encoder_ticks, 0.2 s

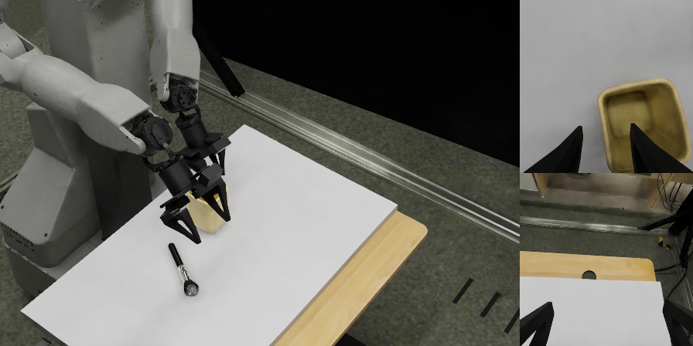R joints 7 -8 -1 97 0 -40 -1, 584 -296 324, 76 -10 -64, -2 -99 14, 89. L joints -5 13 -48 -82 39 26 -41, 371 -28 127, 53 -6 -85, -16 -99 -3, 40. Torso joints -100. Base. Camera 1332 -1147 1581, -42 57 -70, 80 59 0
2125,1961,2037,3147,2044,1591,2035,89,1986,2198,1504,1111,2496,2345,1585,40,-100,0,0,2048

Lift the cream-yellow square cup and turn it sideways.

2125,1961,2037,3147,2044,1591,2035,89,1994,2188,1505,1153,2496,2328,1586,40,-100,0,0,2048
